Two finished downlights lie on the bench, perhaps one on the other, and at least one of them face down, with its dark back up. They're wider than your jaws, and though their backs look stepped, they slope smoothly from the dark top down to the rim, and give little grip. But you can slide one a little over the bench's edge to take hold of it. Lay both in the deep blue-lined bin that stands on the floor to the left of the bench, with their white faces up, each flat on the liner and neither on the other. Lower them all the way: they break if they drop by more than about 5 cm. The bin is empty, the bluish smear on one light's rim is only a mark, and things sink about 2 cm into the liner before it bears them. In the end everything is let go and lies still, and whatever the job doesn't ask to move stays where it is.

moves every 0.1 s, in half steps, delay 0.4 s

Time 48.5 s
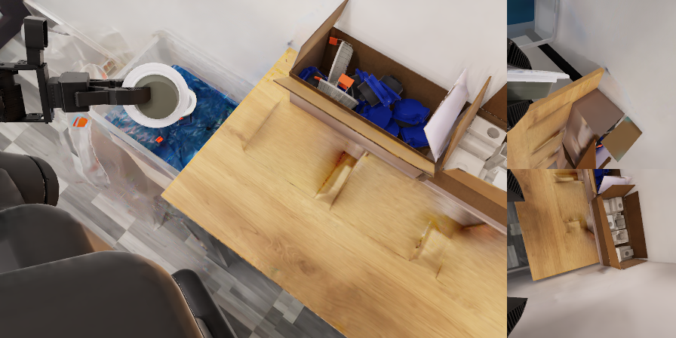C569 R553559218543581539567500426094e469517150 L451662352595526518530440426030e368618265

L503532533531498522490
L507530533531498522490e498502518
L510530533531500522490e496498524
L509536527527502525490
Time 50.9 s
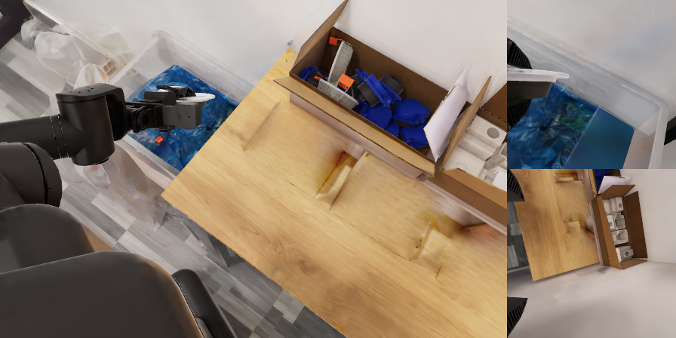C569 R553559218543581539567500426094e469517150 L462714377538573557498562422030e378627301

L538560501508518517490
L534560503507516514490
L531560504505512510490
L527554503505510508490
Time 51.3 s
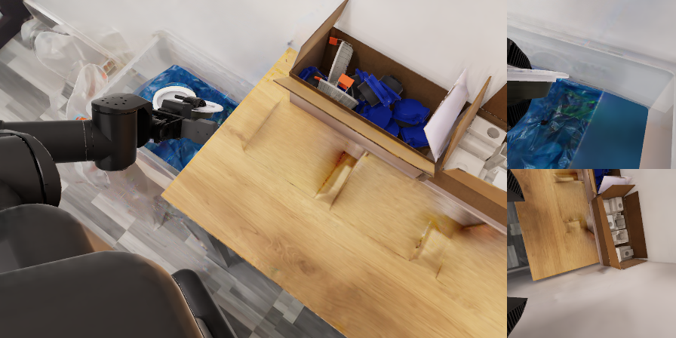C569 R553559218543581539567500426094e469517150 L466725377534575556483564425030e385631308

L523544501503508507490
L516534505502504504490
L511528505
L507522504
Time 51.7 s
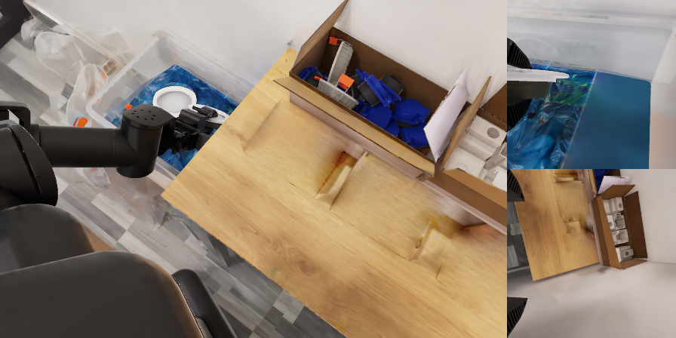C569 R553559218543581539567500426094e469517150 L472739377531577556467564431030e396637311

L506514502
L508510503
L508510503
L506510502
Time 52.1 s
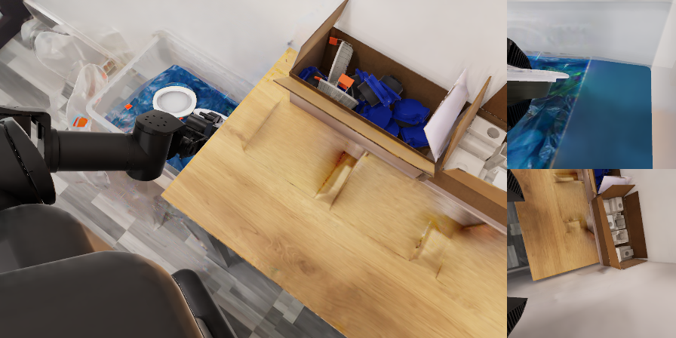C569 R553559218543581539567500426094e469517150 L474746377531577556464564432030e402641311

L506510502
L506510502
L506510502
L506506502
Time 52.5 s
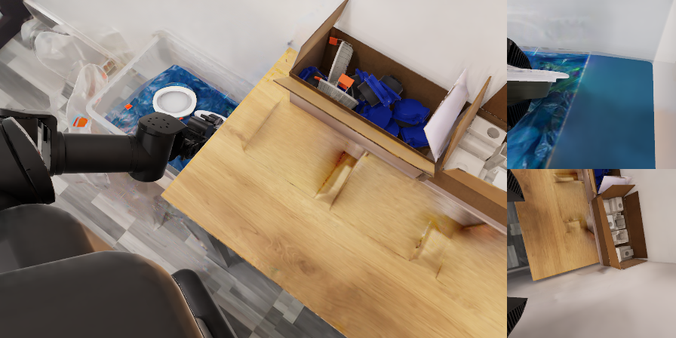C569 R553559218543581539567500426094e469517150 L474749378531577556464564432030e404642311

L506500502
L507496500
L507496500
L507498500
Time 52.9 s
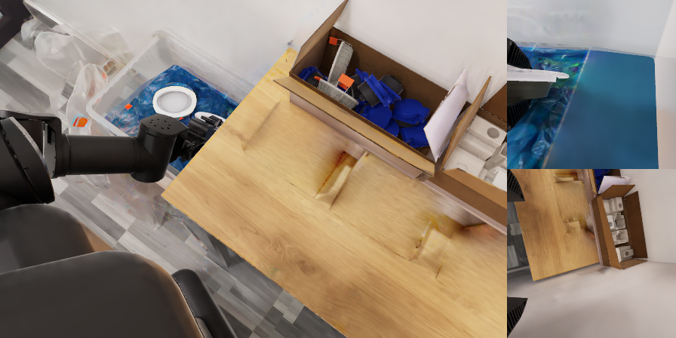C569 R553559218543581539567500426094e469517150 L474751378531577556464564432030e406643310

L506498502
L504498501
hold
hold
hold
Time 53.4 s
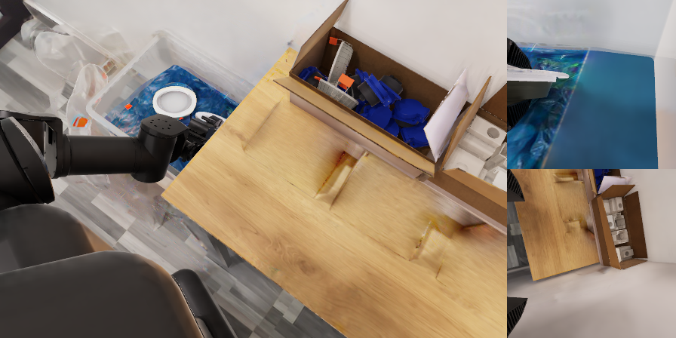C569 R553559218543581539567500426094e469517150 L475752378531577556464564432030e406643310

L499504497500500500516
L501508496500500500516
L497510491500500500530
L492508487500500500522
L485508479500500500523
L484508473500500500514
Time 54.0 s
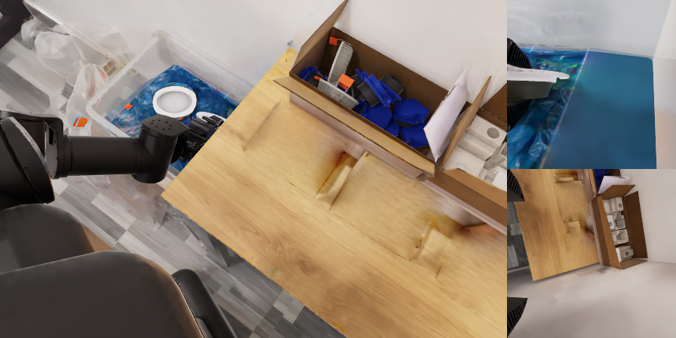C569 R553559218543581539567500426094e469517150 L475752378531577556464564432035e406644310

L485486476499500502506
L485462479
L485436486
L482426484
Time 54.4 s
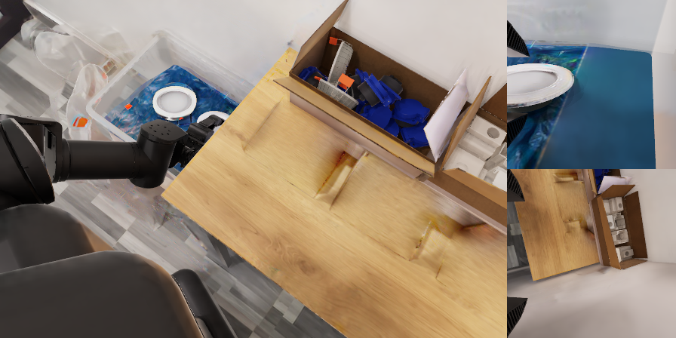C569 R553559218543581539567500426094e469517150 L474753376532576557464565433062e406644309

L464418496
L447418504
L429426518
L422436525
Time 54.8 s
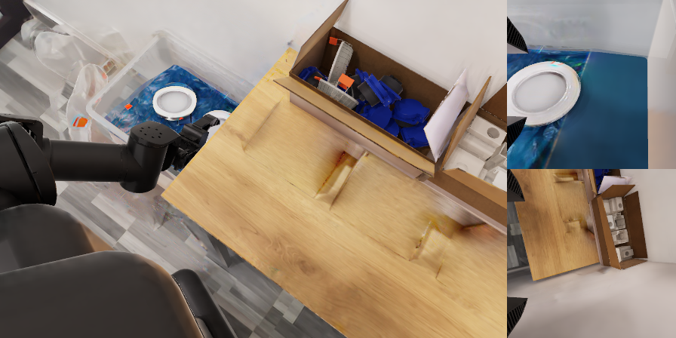C569 R553559218543581539567500426094e469517150 L471743371531576557464565433069e397639309

L449464517
L481490504
L496502495
hold
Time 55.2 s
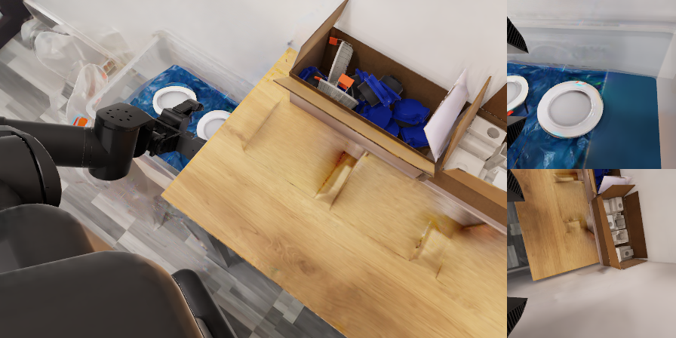C569 R553559218543581539567500426094e469517150 L461727374532576557464565433069e385627311

hold
hold
hold
hold
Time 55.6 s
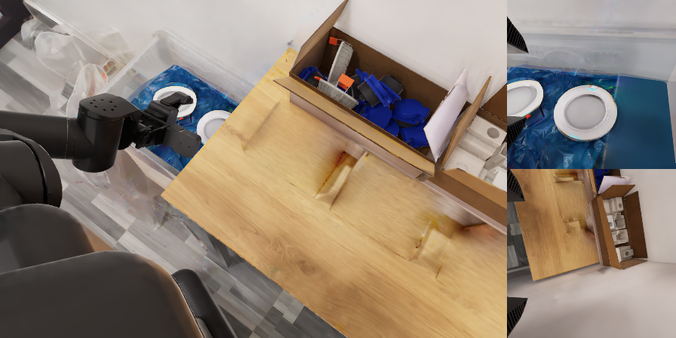C569 R553559218543581539567500426094e469517150 L456724375531576557463565433069e381622312

hold
hold
hold
hold
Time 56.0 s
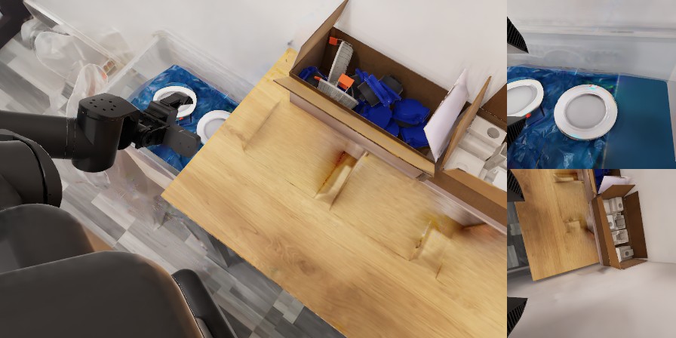C569 R553559218543581539567500426094e469517150 L456724375531576557463565433069e380622312

hold
hold
hold
hold
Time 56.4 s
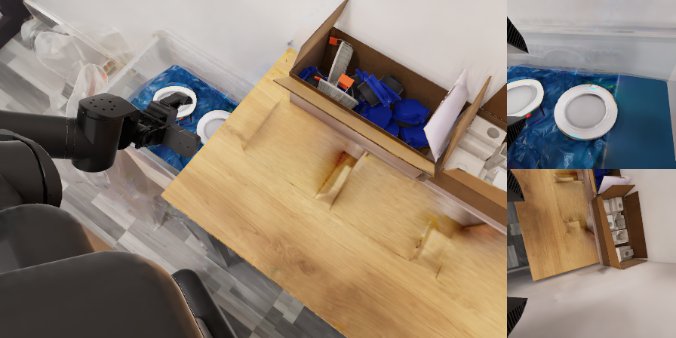C569 R553559218543581539567500426094e469517150 L456724375531576556463564433069e380622312

hold
hold
hold
hold
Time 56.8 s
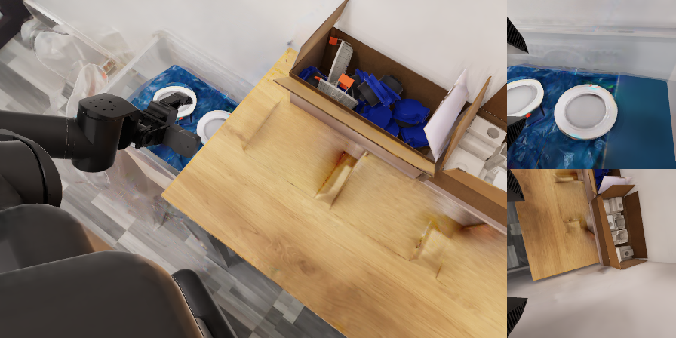C569 R553559218543581539567500426094e469517150 L456724375531576556463564433069e380622312

done
